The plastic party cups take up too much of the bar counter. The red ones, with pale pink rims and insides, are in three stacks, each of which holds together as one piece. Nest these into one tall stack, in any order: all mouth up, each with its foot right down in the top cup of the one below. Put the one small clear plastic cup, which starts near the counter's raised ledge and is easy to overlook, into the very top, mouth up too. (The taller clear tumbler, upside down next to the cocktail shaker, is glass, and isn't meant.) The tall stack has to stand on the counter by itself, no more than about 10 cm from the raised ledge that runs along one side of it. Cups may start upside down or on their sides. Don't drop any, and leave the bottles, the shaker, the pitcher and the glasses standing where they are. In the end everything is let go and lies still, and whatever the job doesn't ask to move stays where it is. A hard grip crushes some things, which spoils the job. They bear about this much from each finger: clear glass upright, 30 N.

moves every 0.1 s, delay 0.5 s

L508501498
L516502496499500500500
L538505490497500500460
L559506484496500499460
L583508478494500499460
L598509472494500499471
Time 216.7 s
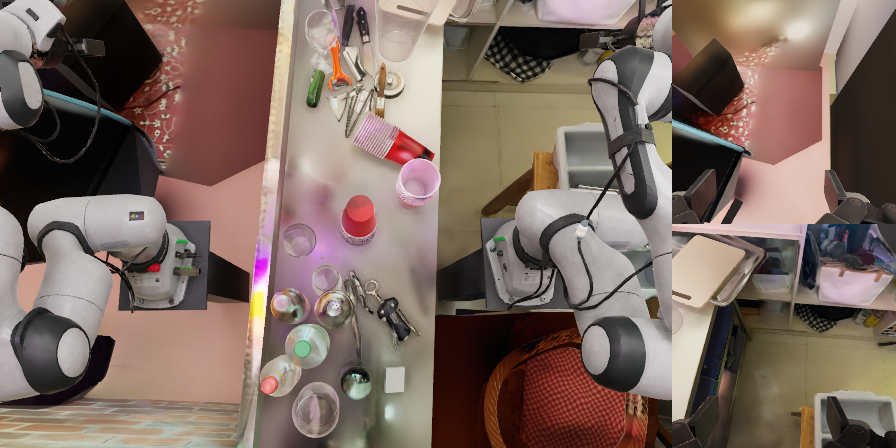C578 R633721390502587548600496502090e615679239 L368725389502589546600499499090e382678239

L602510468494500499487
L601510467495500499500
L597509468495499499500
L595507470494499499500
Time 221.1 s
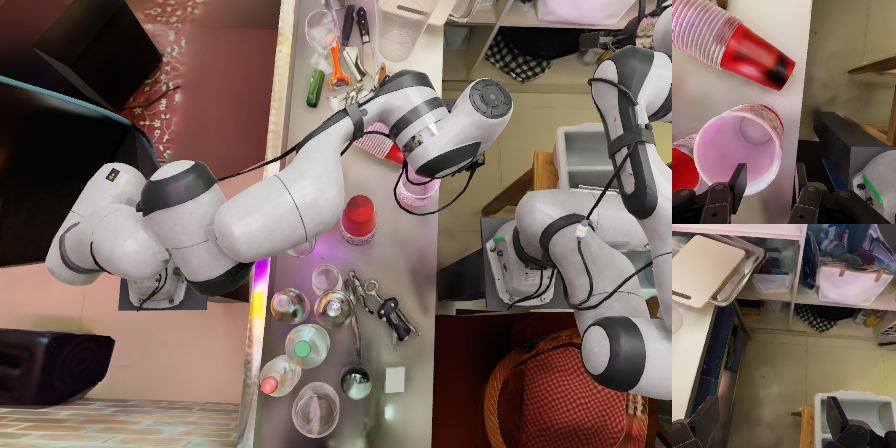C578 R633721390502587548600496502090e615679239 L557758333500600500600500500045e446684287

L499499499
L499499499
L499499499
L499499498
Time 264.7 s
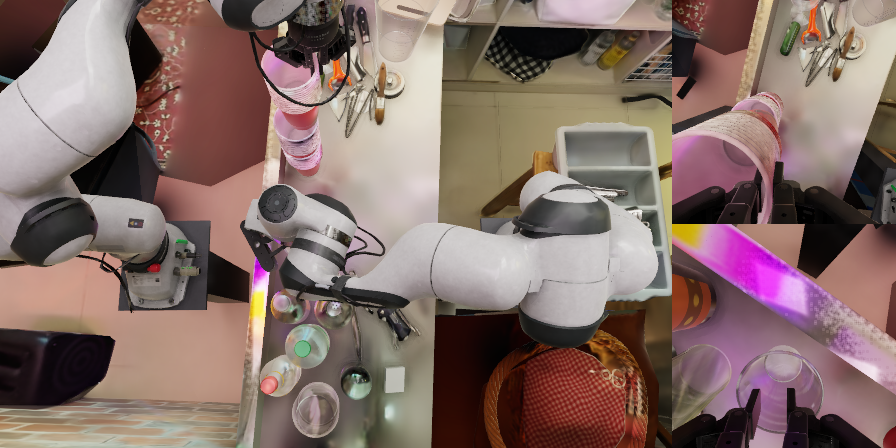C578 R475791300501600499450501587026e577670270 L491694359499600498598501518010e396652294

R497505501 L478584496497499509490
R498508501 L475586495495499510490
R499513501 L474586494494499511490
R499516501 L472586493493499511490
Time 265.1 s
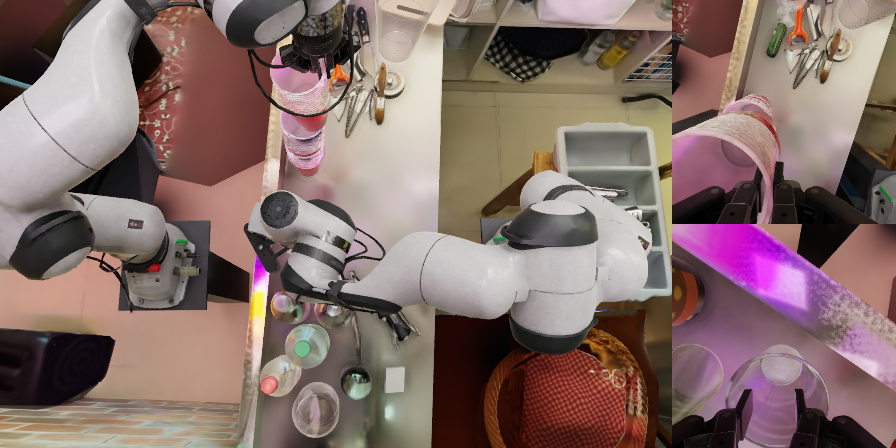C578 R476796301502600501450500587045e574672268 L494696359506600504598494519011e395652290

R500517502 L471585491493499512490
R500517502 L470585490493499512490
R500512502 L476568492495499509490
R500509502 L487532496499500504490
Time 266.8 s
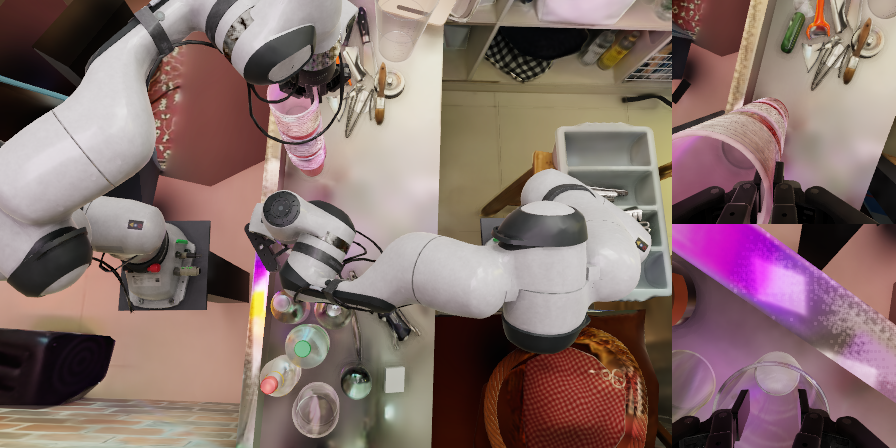C578 R475800301500600500449500586044e572674268 L489718358498600501598502519011e395653285

R502506500 L500498502
R502506500 L500498501
R502506500
R502506500 L501498499
R502506500 L501498499
R502506500 L501498499
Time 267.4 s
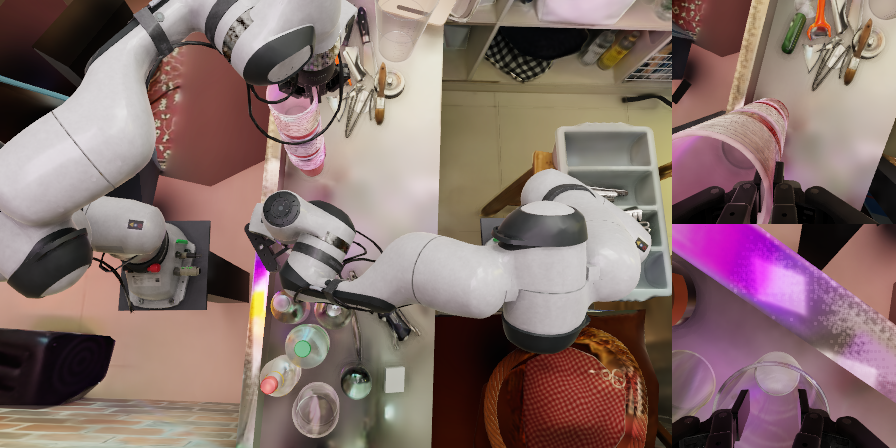C578 R475800301500600500449500586044e572674268 L488719358498600501598502519011e395653285

R502506500 L501501499
R502506500 L501505500
R503501500 L500505500
R503496500 L500505500
R505480501 L500505500
R506464501 L500505500
R508443503 L500502500500499500523
R512428501 L499499501500499500523
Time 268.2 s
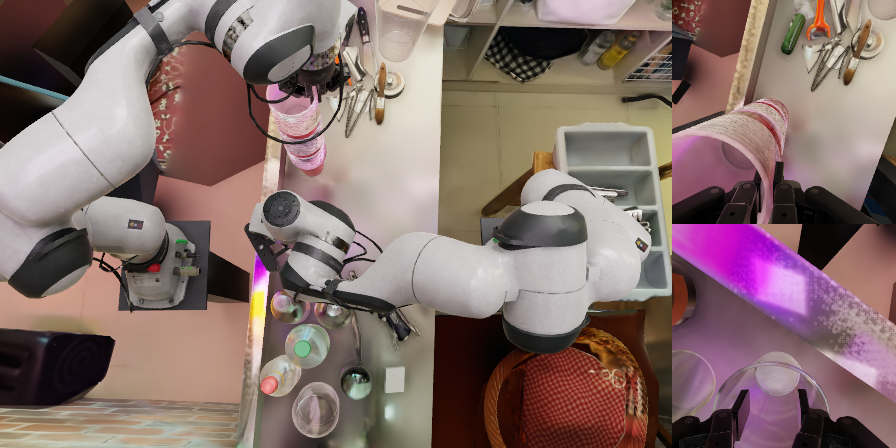C578 R475800301500600500449500586044e572674268 L489718358498600501598502519011e395653285

R514413501 L499493501500499500523
R516405502497502499500 L499488500500500500515
R515401507497502499500 L499474500
R514402510497502500500 L497462499
R512404514498502501500 L487452499499500501540
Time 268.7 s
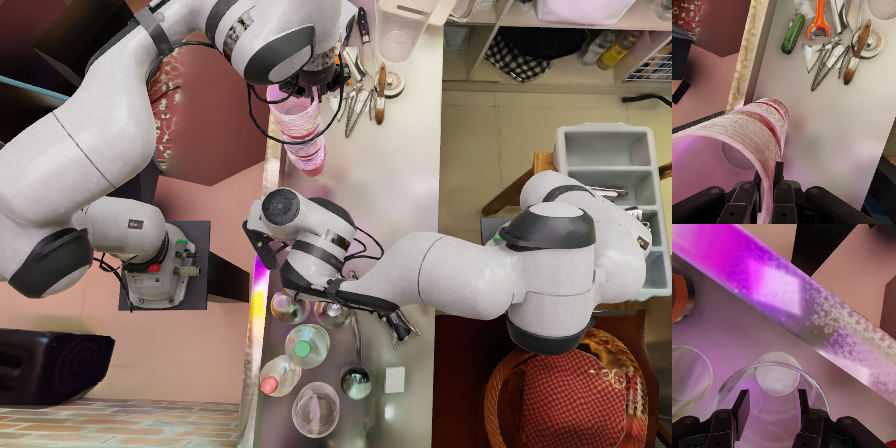C578 R474794304499600502449498586044e575672268 L489718358498600501598502519015e395653285

R511406517498503501500 L477446500499500501540
R510411518499503501500 L456453503500501499540
R509415520500503501500 L439462505500502497540
R508416523501503501500 L420480506500504494530
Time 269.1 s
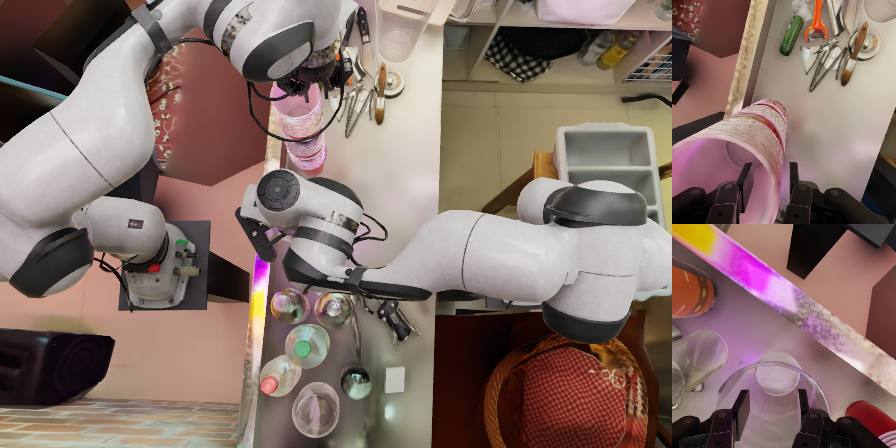C578 R475768306498600503448496585044e586663273 L489715358499600501598501519034e395653285

R507415525502503500500e509493520 L407494506501505492517
R507414528502502500500 L402508504501506490500
R507412531502502501500 L402516502500507489500
R507418538501502501500 L406520501500507488500
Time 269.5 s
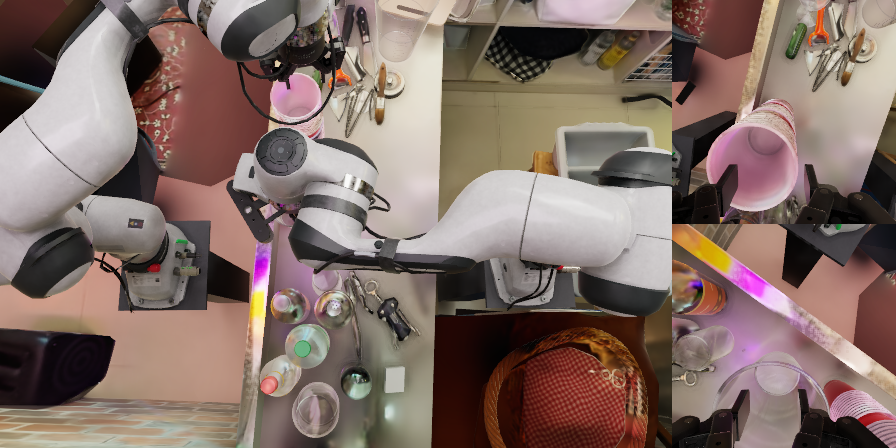C578 R475739310493600502448495585044e596656281 L483701359499600501598501518066e394653283

R508424546500503501500 L410522503500508488500
R509440563499503500500 L420521505500507488500
R510453575498503501500 L428521506500507489500
R511469581496504501500 L446518505500505493500
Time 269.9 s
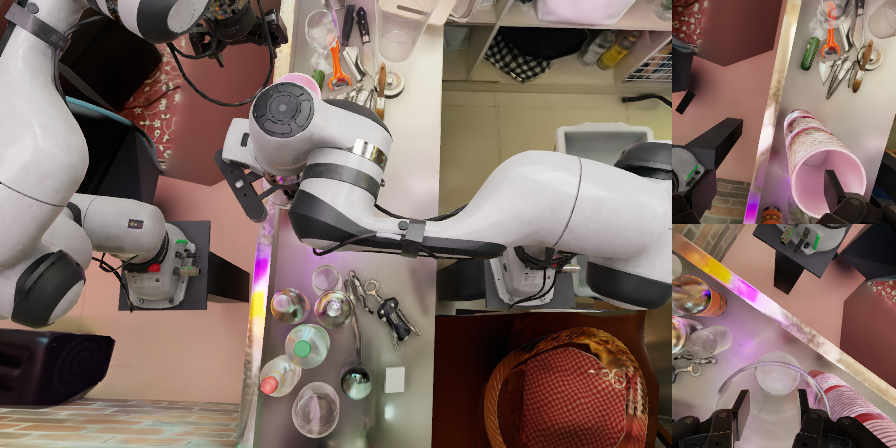C578 R475713314488599504448491585044e599655284 L457694365507600502599493512089e387656270

R513479583496504502500e508501592 L460516504500504496500
R515491577498503500500e510503582 L477514503
R513499569e512504578 L488512502
R514498560e515504572 L493511502500501504500
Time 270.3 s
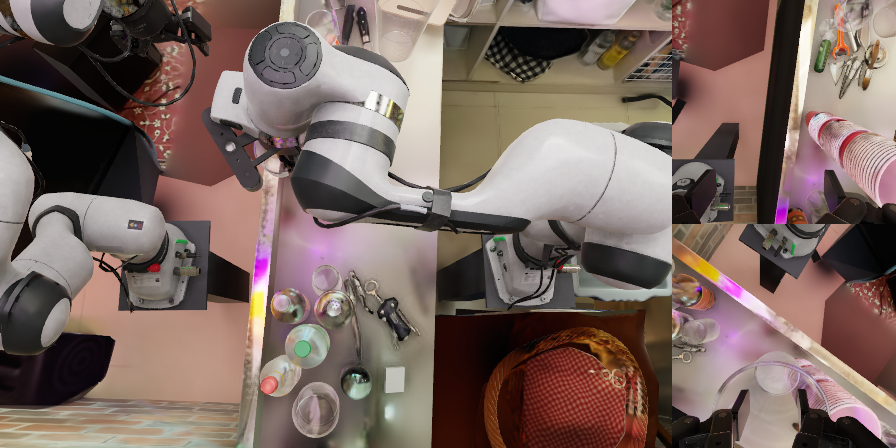C578 R475692324486599509448485584044e597654290 L429697367519598501598481505089e380662259

R515494557503502500500e518503569 L495511501500501504500
R516487549503502502500e521502564 L497509501
R516481540503502503500e524501560 L499506500
R517481533504502502500e525500554 L499503500
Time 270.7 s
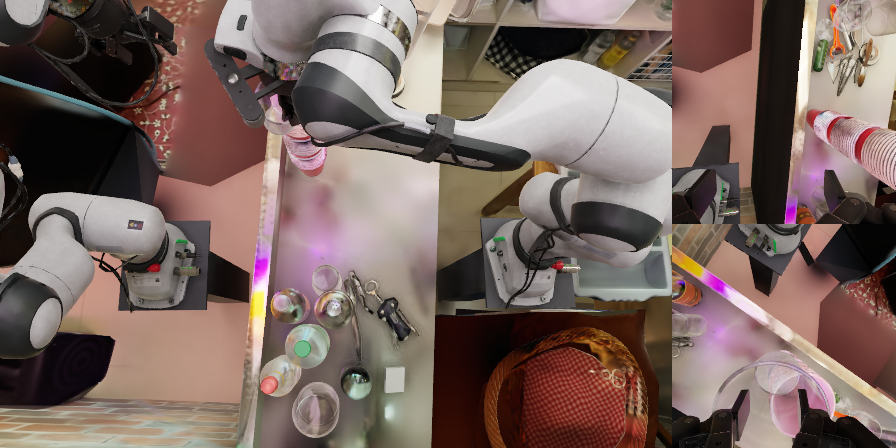C578 R475688342484599504449488585044e595654302 L418698368528596500596472501089e377663256

R515480526505502502500e525500549
R513480518505502502500e524500544
R511479512505502502500e523500541
R510479509506502502500e522500539
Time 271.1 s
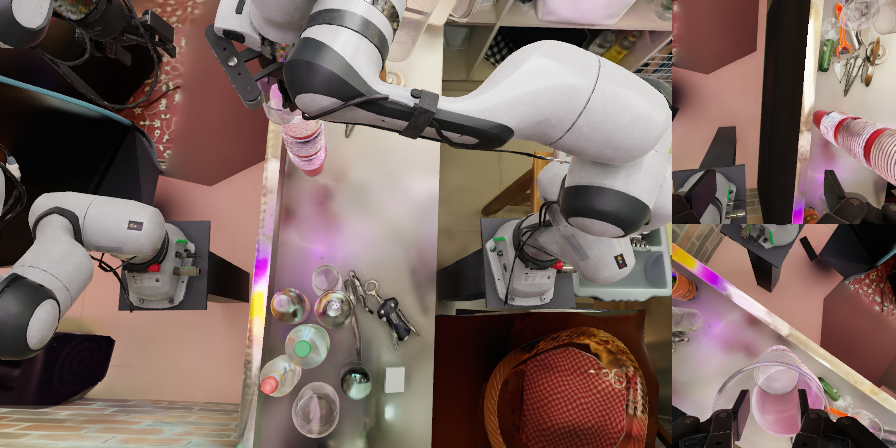C578 R475692349486599503449491586044e593655306 L417701369524597500597476500089e376663256

R510479509506502502500e522500539
R511479510506502502500e522500539
R511481508504502502500e522500540
R508487504502502501500e519501540
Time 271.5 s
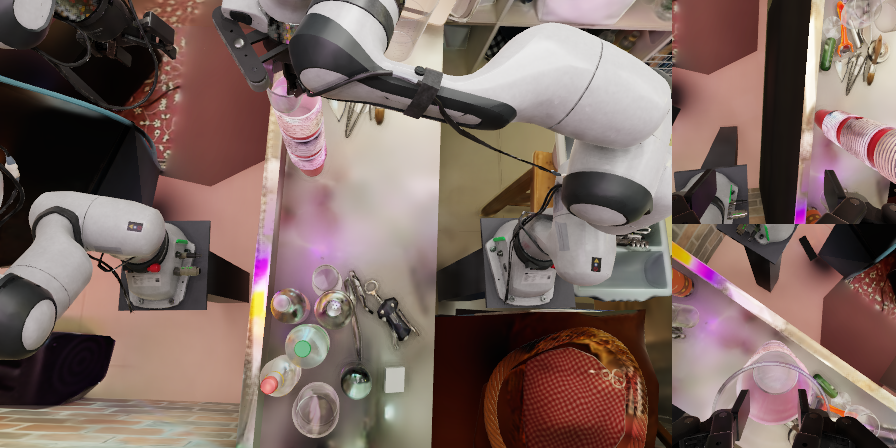C578 R477692354486599501449491586044e594655310 L417701369524597500597476499089e375663256

R504494500e515502540
R501502496e511504540
R498506494e508504540
R497506493e508504540
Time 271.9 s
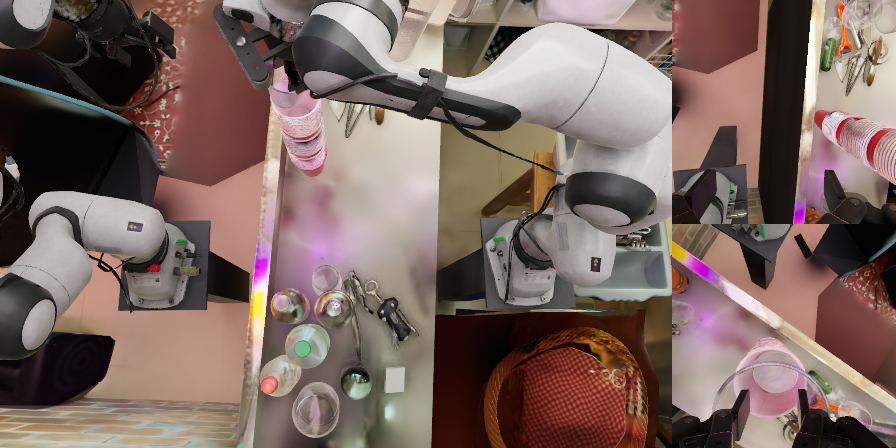C578 R479688356484599506449487585044e595655309 L416701369524597500597476500089e375663256

R497506493e508504540
R496505494e508504540
R496503495e509504540
R497501495e510504540
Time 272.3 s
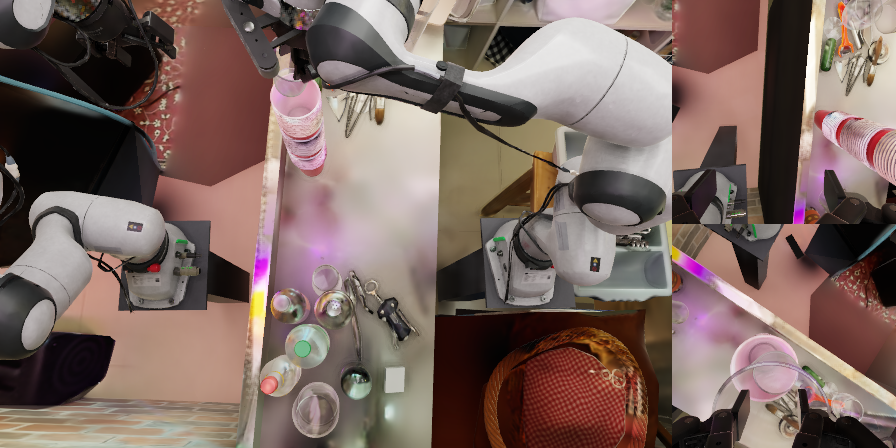C578 R480685358483598507451486586044e597654309 L417701369524597500597476500089e375663256

R497499496e511504540
R498498496e512503540
R498498497e512503540
R498498497e512503540
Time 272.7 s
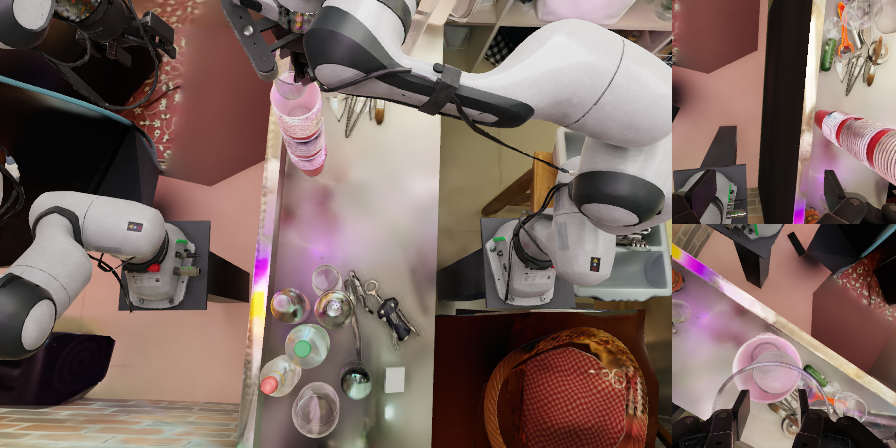C578 R480687357485599506451487586044e597654309 L417701369524597500597476500089e375663256

R498498497e512503540
R499498497e512503540
R499498498e512503540
R499498498e512503540
R499498499e512503540
Re512503540
Re512503541
Re512503541
Re512503541
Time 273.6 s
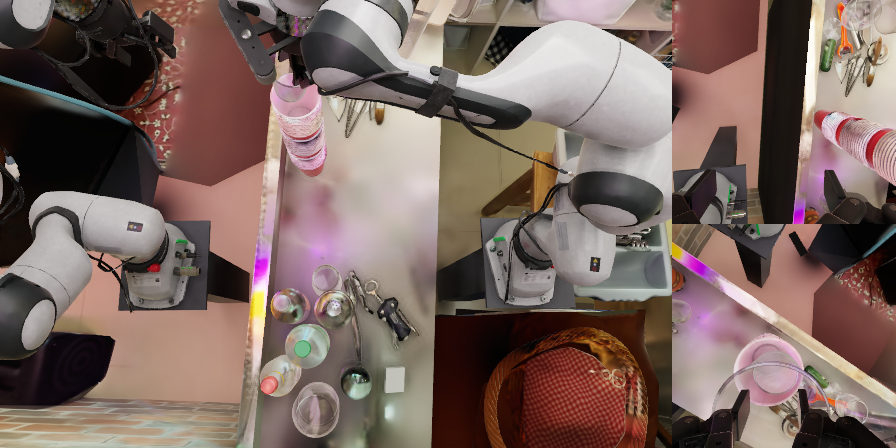C578 R480687356485599506451487586044e596654309 L417701369524597500597476500089e375663256

Re512503541
R502504500
R503507500500500499500
R504517499499500497500
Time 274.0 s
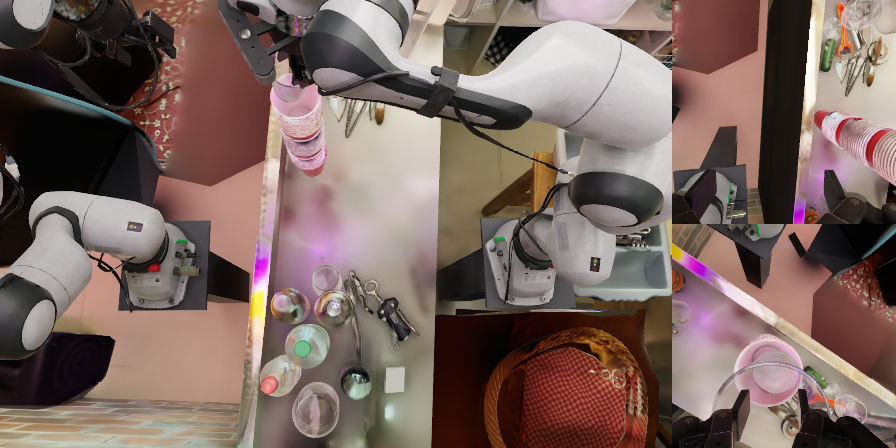C578 R480687356484599506451486586044e596654309 L417701369524597500597476500089e375663256

R505526499498500495500
R503540500498500492500
R500549501497500491500
R498553502497500491500
R498554503497500492500
R499551503497500494500e488504493
R499547504498500497500e493502491
R501539508e499499491
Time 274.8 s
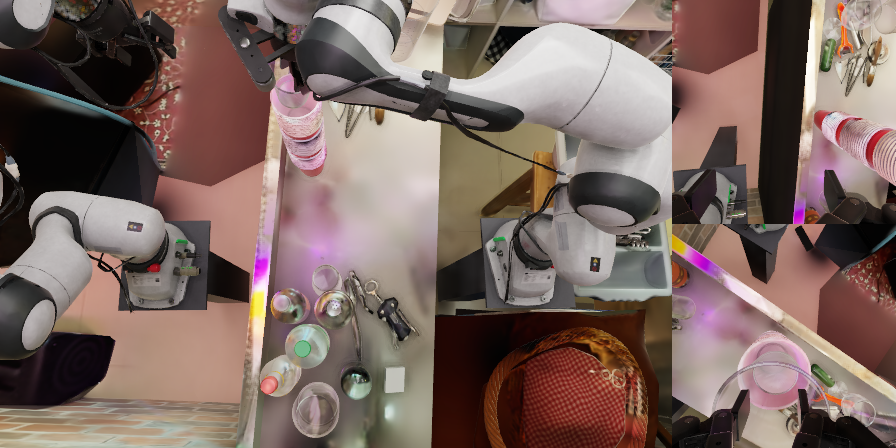C578 R480693355489599505450490586044e595655309 L417701369524597500597476500089e375663256

R506533517498503501500
R509525522498504502500
R510519525497504502500
R510512526497504503500
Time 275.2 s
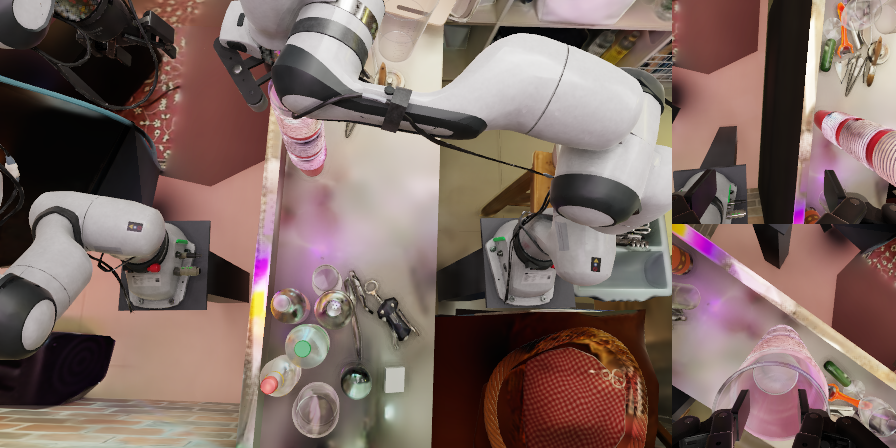C578 R478707353499600503448497585044e590656309 L417701369524597500597476500089e375663256

R510508524497504503500
R510506523497504503500
R510505522497504503500
R510505522497504503485
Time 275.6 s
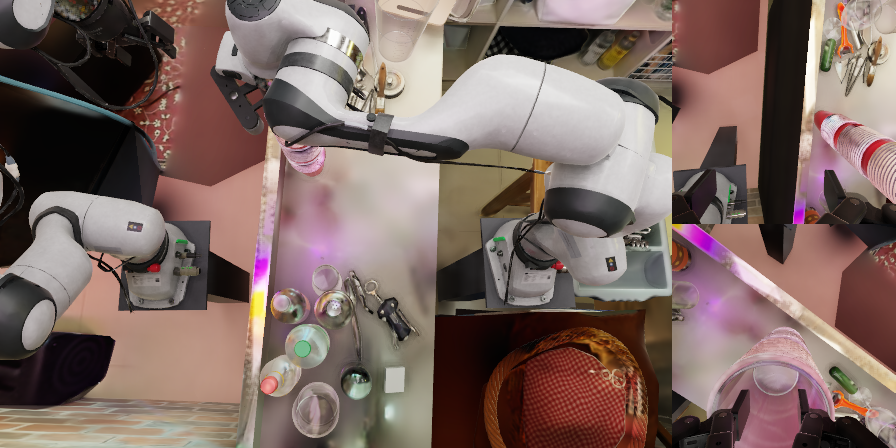C578 R477716350501600504447497585044e588657306 L417701369524597500597476500089e375663256

R510505522497504503485
R511504520497503502486
R510502515498502502500
R507499508
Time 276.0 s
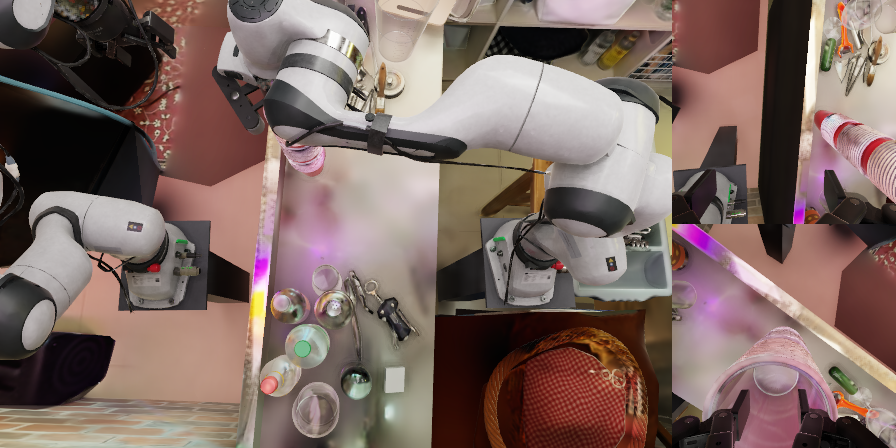C578 R477717350501600504447497585044e588657306 L417701369524597500597476500089e375663256

R504498501
R500500500
R500500500
R499501502
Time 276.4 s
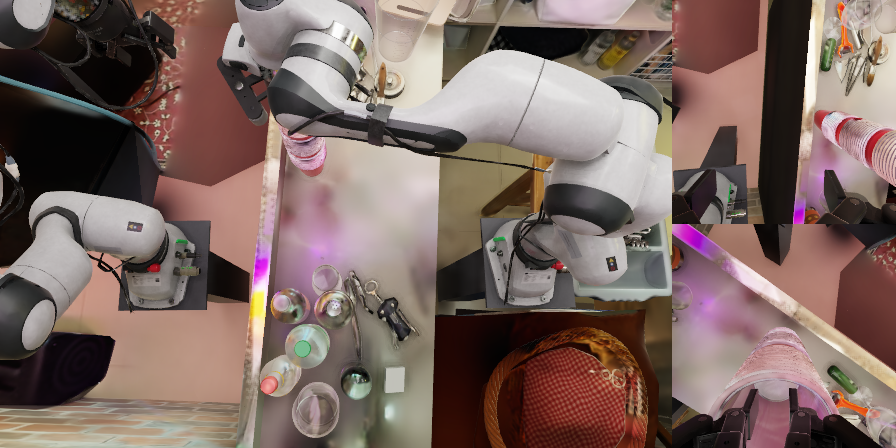C578 R478719355500600503449498586030e589657307 L417701369524597500597476500089e375663256

R499501503
R499501503
R499500503
R499500503
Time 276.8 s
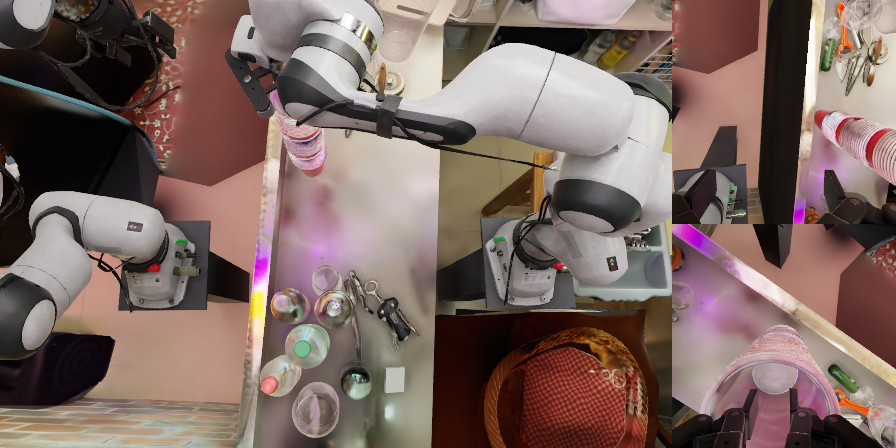C578 R480719356498600501449498586030e591656307 L417701369524597500597476500089e375663256

R499497503
R499493503
R499482503
R499471503
R501456502
R504447502
R518448502500500498540
R531453503500500498540
R554469505500500498540
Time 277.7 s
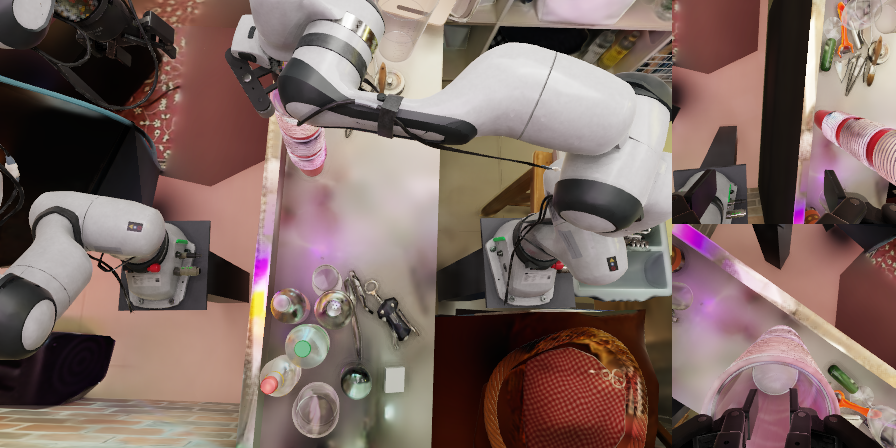C578 R480718356497600501449498586030e592656308 L417701369524597500597476500089e375663256

R574481506501500498540
R587492505501500498533
R595500499500500499520
R590504494500501499508e603503534
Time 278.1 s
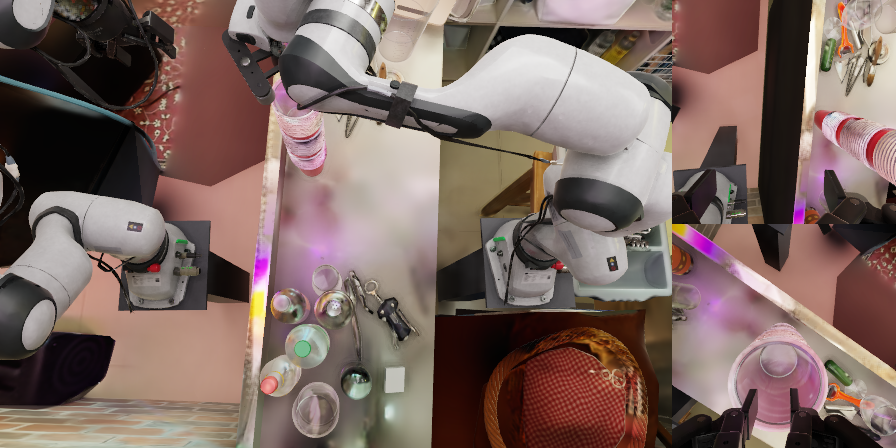C578 R482704356497600501449497586037e593655308 L417701369524597500597476500089e375663256

R583504493e596510534
R564504492
R549504494
R530503498
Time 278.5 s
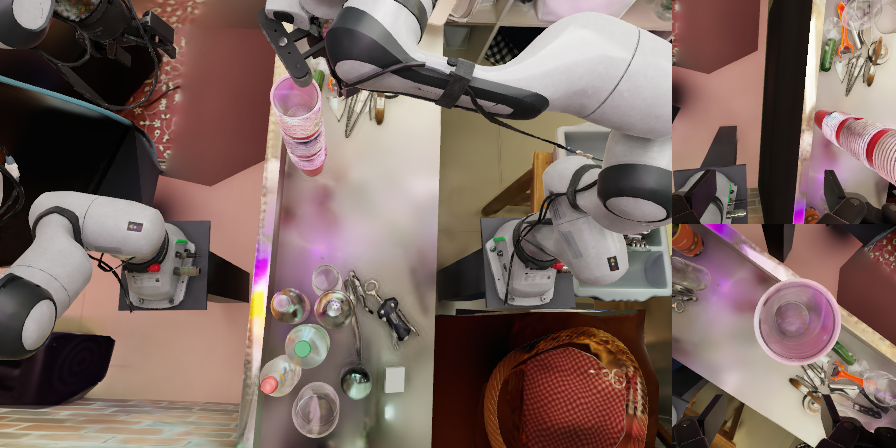C578 R499698359498600501449498586085e608652311 L417701369524597500597476500089e375663256

R517501501504502498500
R508499502505503498500
R503498503505503498500
R502497503505503498500
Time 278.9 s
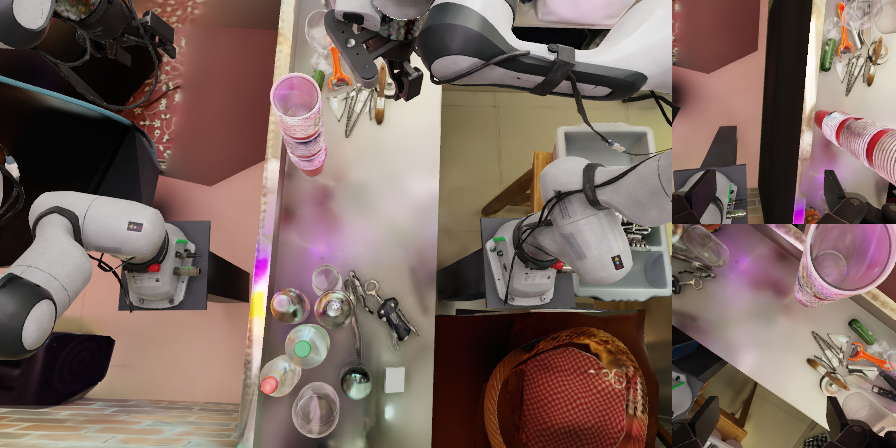C578 R523698357497600498448500585089e633654319 L417701369524597500597476500089e375663257

R502496504505503498500
R502496503504503498500
R502497503503502498500
R502498503
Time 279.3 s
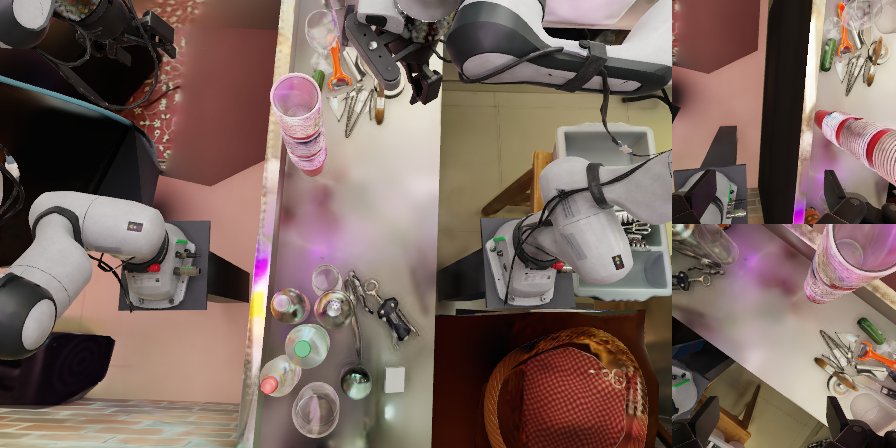C578 R527700356496600497447501585089e639656321 L417701369524597500597476500089e375663257

R502498503
R501498502
R500498502
R500498502
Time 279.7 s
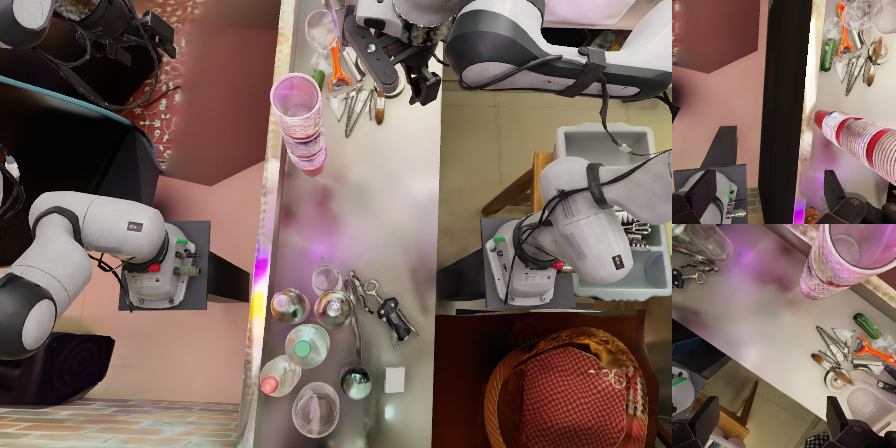C578 R527699356497600500449498586089e639655320 L417701369524597500597476500089e375663257

R499498502
R499499502
hold
hold
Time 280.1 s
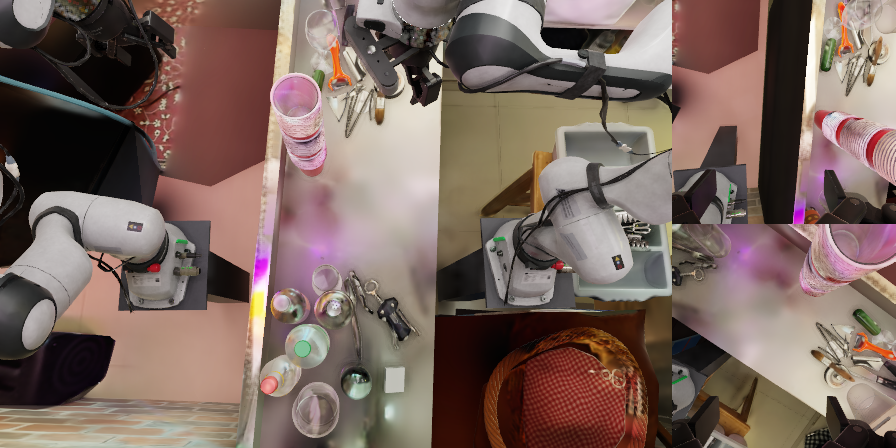C578 R527699356498600501449498586089e639655320 L417701369524597500597476500089e375663257

hold
hold
hold
hold
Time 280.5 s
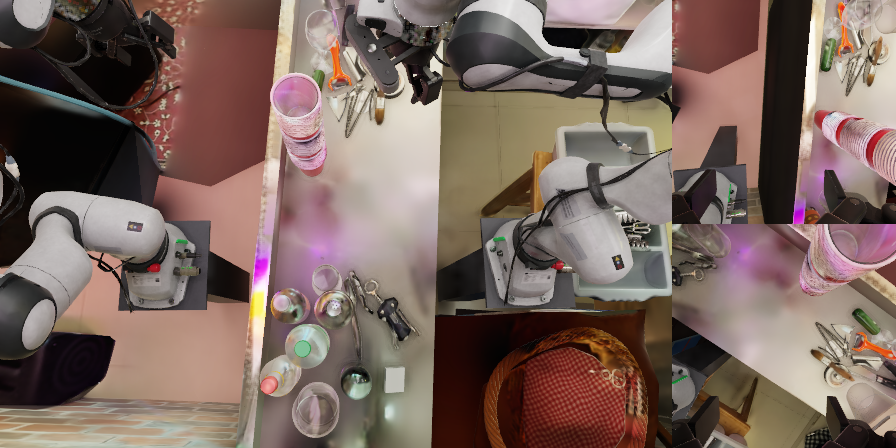C578 R528699356498600501450498586089e639655320 L417701369524597500597476500089e375663257

hold
hold
hold
hold
hold
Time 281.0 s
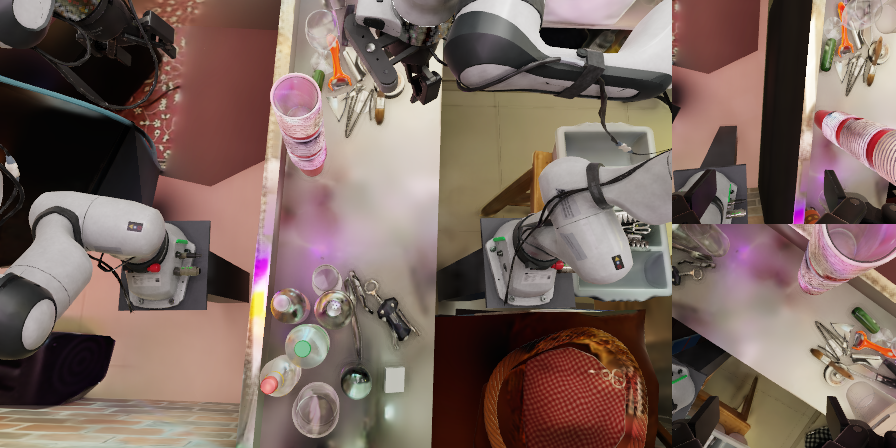C578 R527699357499600502450498587089e639655320 L417701369524597500597476500089e375663257

hold
hold
hold
hold
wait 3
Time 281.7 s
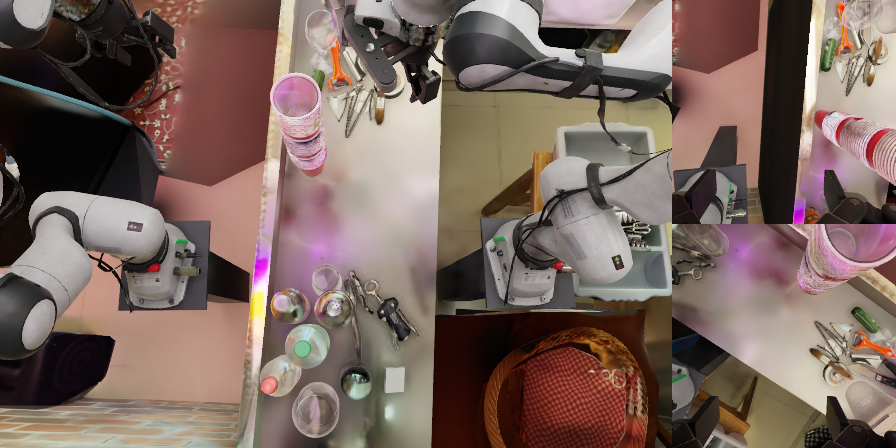C578 R527699357499600502450498586089e638655320 L417701369524597500597476500089e375663257

hold
hold
hold
hold
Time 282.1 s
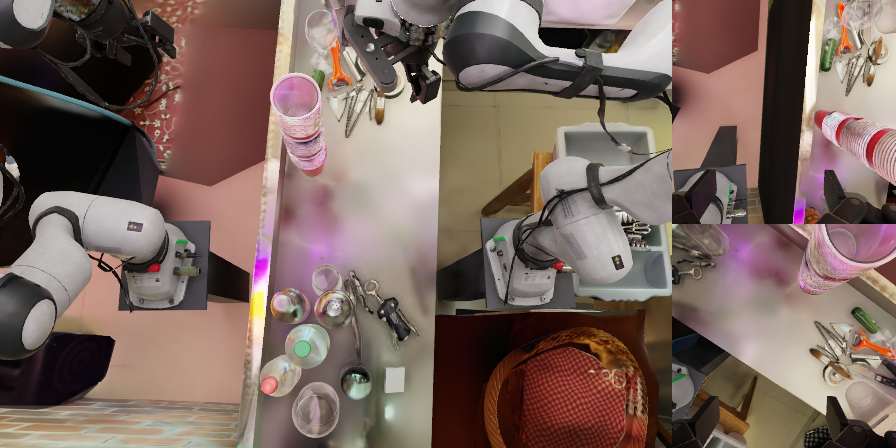C578 R527699357499600502450498586089e638655320 L417701369524597500597476500089e375663257

done
